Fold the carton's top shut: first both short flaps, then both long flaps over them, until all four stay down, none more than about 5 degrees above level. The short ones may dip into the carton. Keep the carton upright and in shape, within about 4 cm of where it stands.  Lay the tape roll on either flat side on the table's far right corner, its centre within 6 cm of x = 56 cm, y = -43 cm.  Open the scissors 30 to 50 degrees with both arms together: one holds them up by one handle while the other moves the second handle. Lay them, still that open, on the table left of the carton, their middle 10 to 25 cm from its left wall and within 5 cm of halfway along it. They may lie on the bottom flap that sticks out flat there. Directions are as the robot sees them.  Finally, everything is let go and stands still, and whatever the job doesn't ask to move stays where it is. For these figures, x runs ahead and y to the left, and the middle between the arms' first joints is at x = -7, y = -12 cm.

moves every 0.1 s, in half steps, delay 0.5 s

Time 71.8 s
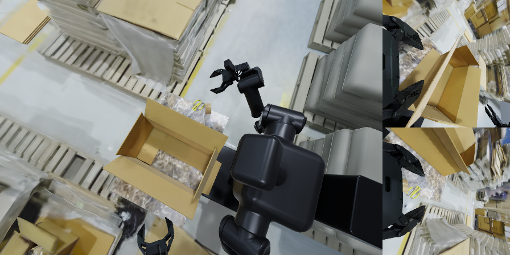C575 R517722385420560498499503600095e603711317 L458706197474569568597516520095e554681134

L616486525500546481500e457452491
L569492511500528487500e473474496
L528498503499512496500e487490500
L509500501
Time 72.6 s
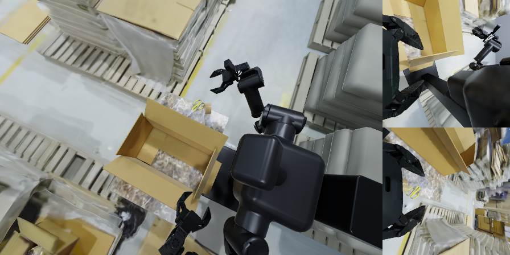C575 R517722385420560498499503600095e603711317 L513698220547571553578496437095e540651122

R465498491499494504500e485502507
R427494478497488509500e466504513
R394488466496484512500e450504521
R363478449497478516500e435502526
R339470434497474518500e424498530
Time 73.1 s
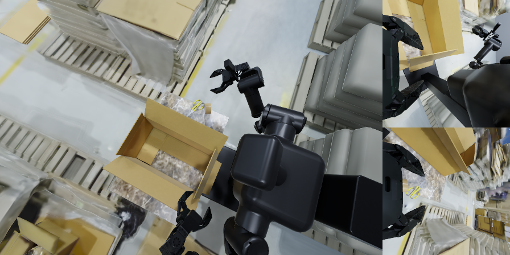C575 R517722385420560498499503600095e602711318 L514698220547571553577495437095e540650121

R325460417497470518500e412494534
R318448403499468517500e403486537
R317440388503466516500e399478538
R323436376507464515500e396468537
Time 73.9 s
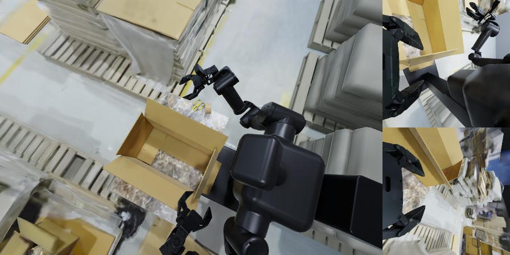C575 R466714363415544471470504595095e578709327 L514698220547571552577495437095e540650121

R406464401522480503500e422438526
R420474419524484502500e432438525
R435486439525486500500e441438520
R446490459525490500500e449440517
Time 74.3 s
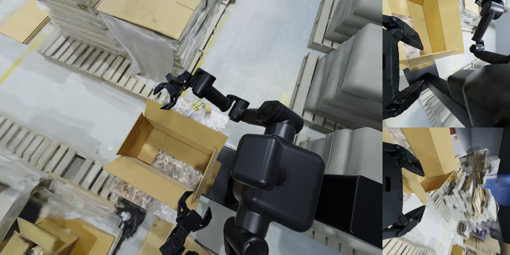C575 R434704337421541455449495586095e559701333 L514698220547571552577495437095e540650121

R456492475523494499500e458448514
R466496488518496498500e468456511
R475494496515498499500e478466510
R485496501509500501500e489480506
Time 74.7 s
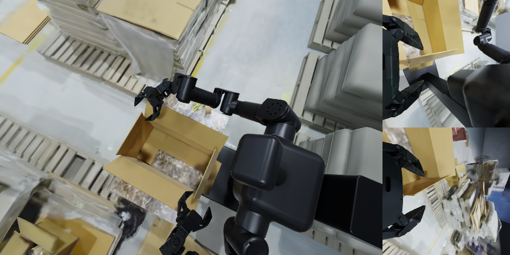C575 R416699317427548452438482577095e544690338 L514698220547571552577495437095e540650121

R494498502e497492503
hold
hold
hold
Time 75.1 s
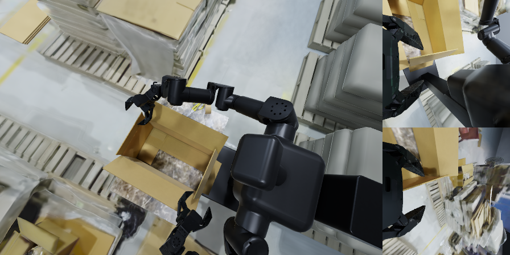C575 R408698312429555456435473571095e536681340 L514698220547571552577495437095e540650121

hold
hold
hold
R498500501500500500477 L498502501500500500477
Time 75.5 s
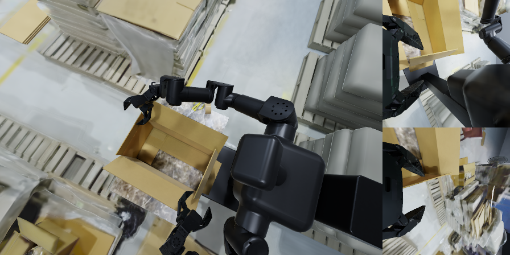C575 R407698312429556457435470570095e535679341 L514698220547571552577495437095e540650121

R499502503500500500477 L498502501500500500477
R499506503500500500460 L498506501500500500460
R501510502500500500467 L498510501500500500469
R501516502500500500460 L501514502501500497460
R501522502499500498469 L501516502501500497470
R501526502499500498460e504498507 L500518500500500500460
R502524499500500500472e507498508 L500520500500500500472
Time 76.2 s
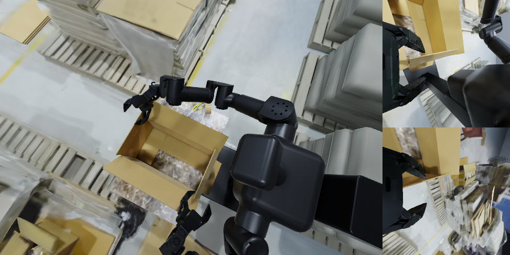C575 R407698313429556457435470570076e535679341 L514699220547571552577495437075e539650121

R502522506502500499476 L502524499500500500477
R501518502502500499489 L502528499499500498489
R502522499 L503530501
R502522499 L503530501
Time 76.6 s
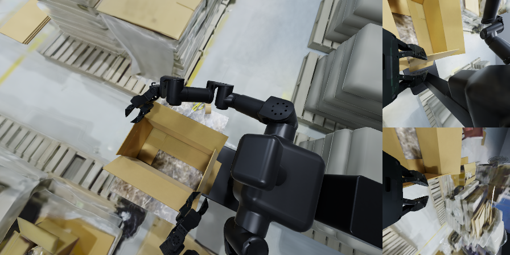C575 R406701313429555457435470570029e536679341 L513701220547571553577495437030e539650121

R509526495 L497526503
R514528491 L492524507500498500500
R520530489501500496500 L488524508
R518528492 L492520507
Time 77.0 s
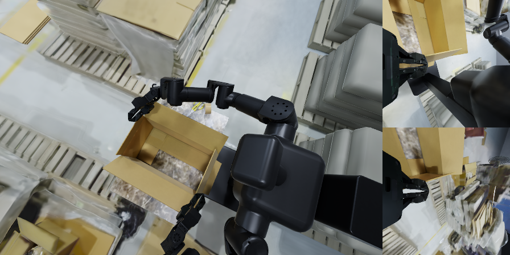C575 R406704313428555458435469570000e537679342 L513706220547571552577495437000e538650121

R519520487 L488514508499500503500
R523518486 L483508512
R525518485501498497500e518508511 L482506515500498500500
R525518485e518506511 L479506513
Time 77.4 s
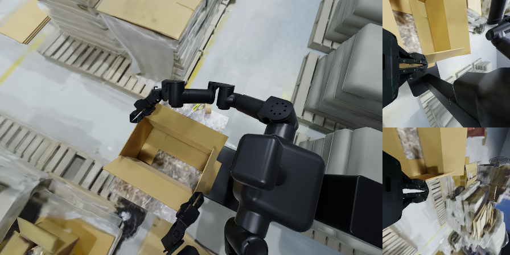C575 R408708312429556458435470570000e538681342 L512712221546571553578495438000e535649122

R520514489 L482504510
R521516487 L483506512499498503500
R524518484 L482508515
R526520483501500497500 L482508515
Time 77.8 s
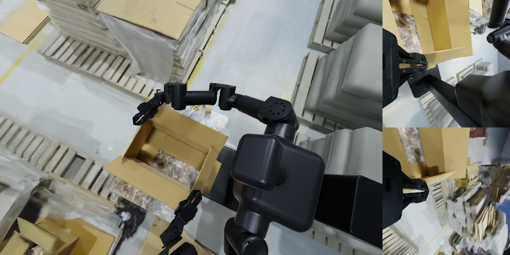C575 R412711310429557458435470569000e541684342 L509714223546572553578496438000e531649122

R524520484 L479508513501498502500
R518516485 L482506510
R519520487501498497500 L485510511498498501500
R518522485 L484516514
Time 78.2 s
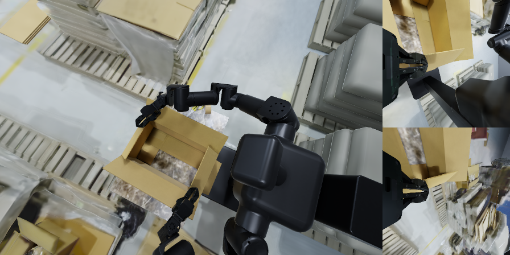C575 R415713307430557458434470569000e544685344 L506715226544572553579496439000e525648123

R520524485503500497500 L484518516499498503500
R521524482 L484518514
R516518486 L489516510
R515524489501498497500 L491518510499498503500
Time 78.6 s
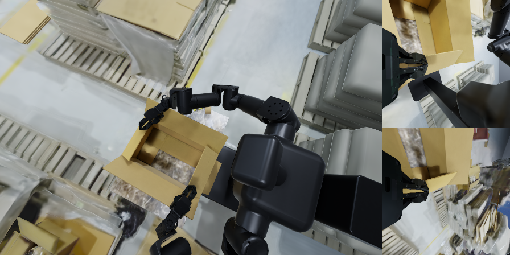C575 R419716304430558458434470569000e547688344 L502717229543573554580497440000e520648125

R513526489 L491522511
R514528485501498497500 L492524513499498503500
R515528482 L492524513
R512522485501500497500 L494520508
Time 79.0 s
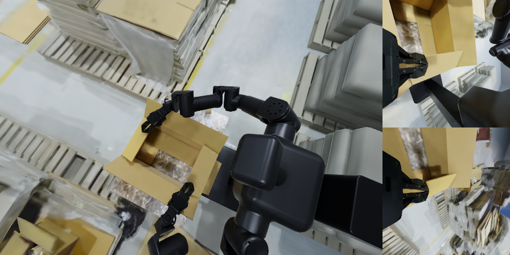C575 R422719301431559459433469568000e549689343 L499720232541574554581498441000e515647126

R510524486 L494522508498498501500
R508526487501498497500 L495526510
R510532486 L498528507498498501500
R508530487503500497500 L498528507499498503500
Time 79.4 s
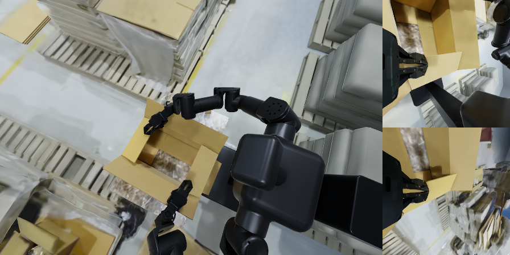C575 R425724299432561459432470567000e550691343 L497724234539575554582499442000e510646128

R507526489 L498522507
R506526487 L500522506498498501500
R503530491501498497500 L501526508
R504534488 L504530505498498501500
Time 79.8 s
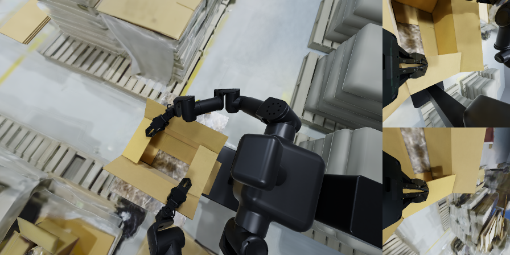C575 R426728297433562459432470566000e551692342 L495729236537575554582500443000e506646130

R503532489 L504530505
R501526491 L504524505498498501500
R517494526506496498500 L466488488501490502500
R530458559510494499500 L429456471504482501500
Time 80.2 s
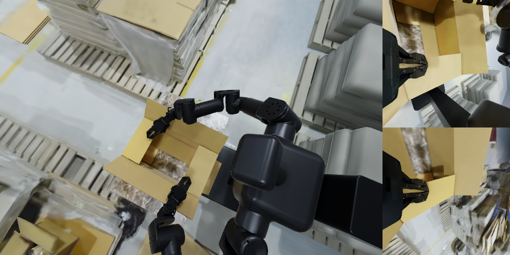C575 R427733295433563460431469566000e552693341 L494734238535576554583501445000e503646132

R532438582513494502500 L403438467508478504500
R530434585513494502500 L401436468506478506500
R532436584513494502500 L403436467506478506500
R530434585513494502500 L403438467508480504500
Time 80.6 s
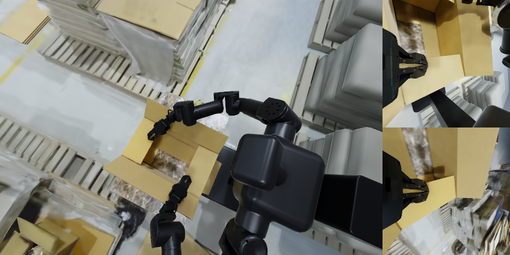C575 R428737294435564459430470565000e552694341 L494738239534577554585501447000e501646133

R532436582513494502500 L403438467508480504500
R530434583513494502500 L403436467506478504500
R532436582513494502500 L404436465506478504500
R530434585511496503500 L406436464508478504500
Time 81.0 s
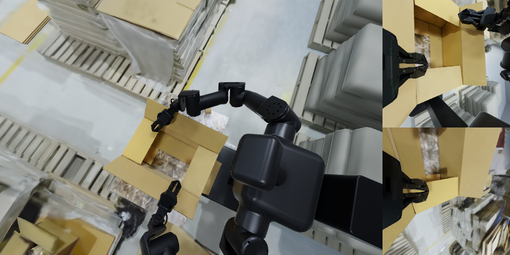C575 R435727308438568461426465558000e557688351 L477727232525575561591503459000e509646129

R532436582511494503500 L406436464508478504500
R532434582513494502500 L406436464506480504500
R532436584513496502500 L406436464506480504500
R532434582513496502500 L406436466506478504500
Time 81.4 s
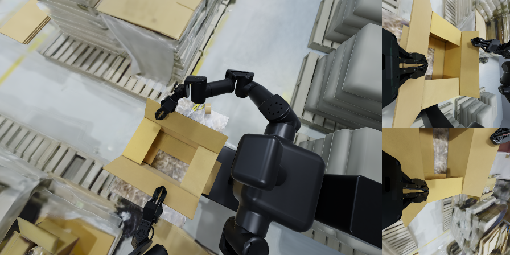C575 R442715323440571464423460550000e564679361 L459715226514573567596506473000e512646127

R520460552509498501500 L442460479503488503500
R503484522 L481484494
hold
hold
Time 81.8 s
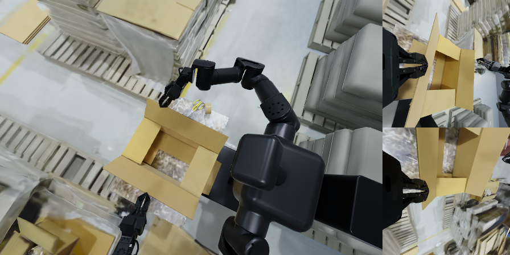C575 R449703339441574467421456543000e571670368 L440702218503569572599508488000e512645128

hold
hold
R500512500 L501510502
R501524497 L501520502
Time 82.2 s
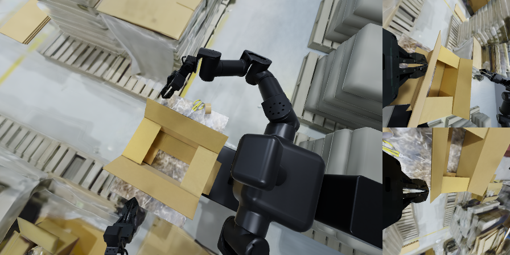C575 R453696347441575469421453539000e575665371 L431696215497568573599510496000e510643129

R504532499 L500530500
R503534497 L500532500
R502530499 L502528499
R501530497 L503526501
R501532496 L503528503
R502536493 L503532503
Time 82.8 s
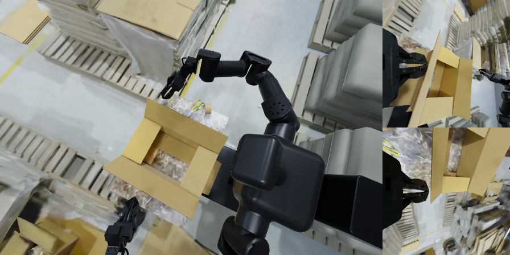C575 R452699347440574469421453539000e575665371 L431698215496568574599510495000e509644129

R503536495 L503532503
R503530495 L503528503
R500528494 L504526505
R499530490 L504528507
